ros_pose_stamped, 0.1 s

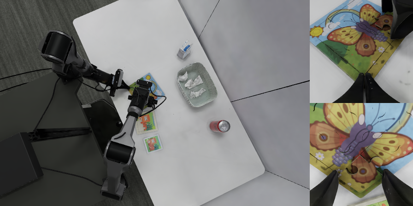R 276 14 22, 1 1 -100, 82 -57 1, 56. L 226 119 16, 55 -46 -69, -64 -77 0, 0. Camera 275 -124 1032, 5 10 -99, 91 -40 1
right_pose: {position: {x: 0.2758, y: 0.0142, z: 0.0222}, orientation: {x: -0.885, y: -0.465, z: -0.008, w: 0.000}}
right_gripper: {position: 0.0559}
left_pose: {position: {x: 0.2256, y: 0.1193, z: 0.0161}, orientation: {x: 0.864, y: -0.315, z: 0.370, w: 0.134}}
left_gripper: {position: 0.0000}

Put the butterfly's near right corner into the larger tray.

right_pose: {position: {x: 0.2754, y: 0.0132, z: 0.0207}, orientation: {x: -0.884, y: -0.468, z: -0.004, w: -0.002}}
right_gripper: {position: 0.0537}
left_pose: {position: {x: 0.2240, y: 0.1202, z: 0.0144}, orientation: {x: 0.868, y: -0.318, z: 0.358, w: 0.132}}
